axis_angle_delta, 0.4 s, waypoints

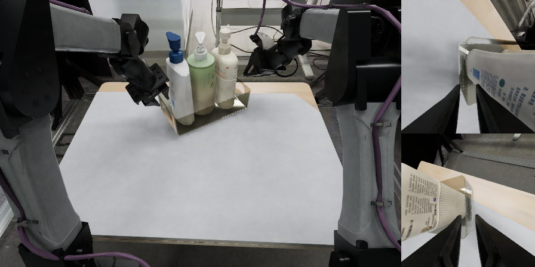R 556 -116 106, 35 55 -76, 47 -80 -37, 24. L 434 142 103, 33 -27 -91, 48 -78 40, 25. Camera -77 -2 543, 66 5 -75, 4 -100 -3

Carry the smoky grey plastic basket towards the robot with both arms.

right position: -0.6 0.3 -0.5; rotation: 0.73 0.63 0.27 2.7; gripper: 2.4
left position: 0.0 0.0 0.0; gripper: 2.4
